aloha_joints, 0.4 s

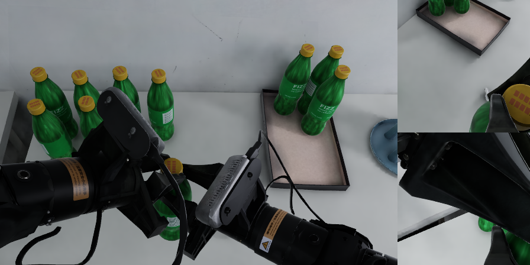R joints 57 60 -36 5 -7 -5, 201 -1 306, 55 80 -23, 83 -56 0, 37. L joints -55 68 -71 0 46 0, 200 6 339, 43 -64 -63, -83 -56 0, 27. Camera 2 -8 721, 56 -6 -83, -4 -100 5
[-0.953, 1.192, -1.247, 0.001, 0.808, 0.001, 0.26, 0.993, 1.053, -0.637, 0.083, -0.117, -0.085, 0.36]

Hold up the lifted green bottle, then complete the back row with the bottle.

[-0.953, 1.177, -1.268, -0.006, 0.727, -0.001, 0.00, 0.992, 1.071, -0.618, 0.173, -0.045, -0.179, 0.69]
